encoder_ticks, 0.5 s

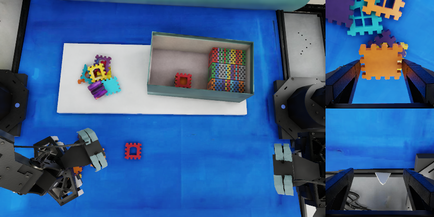R joints 51 -24 47 1 67 52, -162 -345 125, 0 -2 -100, 100 -1 0, 58. L joints -35 2 37 0 51 -64, -173 221 54, 0 0 -100, -87 -49 0, 47. Camera -130 10 655, 20 -5 -98, 1 -100 6
2631,1774,2588,2059,2814,2637,58,1650,2076,2469,2051,2626,1316,47

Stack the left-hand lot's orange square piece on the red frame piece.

2631,1774,2588,2059,2814,2637,58,1684,2097,2436,2051,2630,1398,36
